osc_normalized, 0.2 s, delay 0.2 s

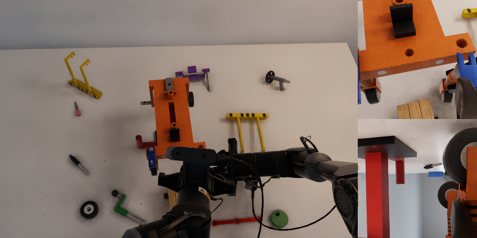R 341 -46 72, 13 92 -36, -99 15 3, 16. L 296 -22 179, 74 -12 -66, -15 -99 1, 14. Camera 15 26 813, 54 -2 -84, -3 -100 0

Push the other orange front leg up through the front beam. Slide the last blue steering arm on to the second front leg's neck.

[0.000, 0.005, -0.005, 0.000, 0.000, 0.000, 1.00, -0.005, -0.003, -0.002, 0.000, 0.000, 0.000, 1.00]
